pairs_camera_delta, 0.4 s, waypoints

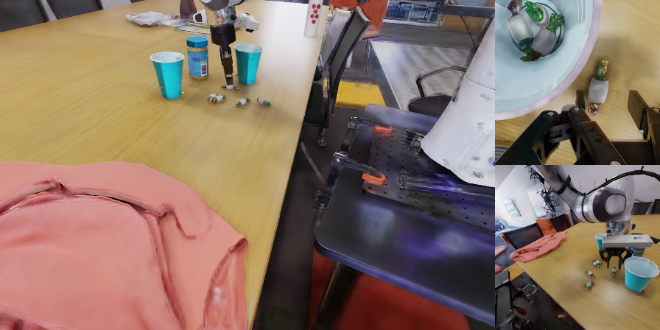R -60 -283 936, 9 79 60, 14 59 -80, 48. Camera 378, 5 -80 -60

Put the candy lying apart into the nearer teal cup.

position x=+2 y=+13 z=+15 rotation rx=+0.9 ry=+0.6 rz=+0.9 grip=-1
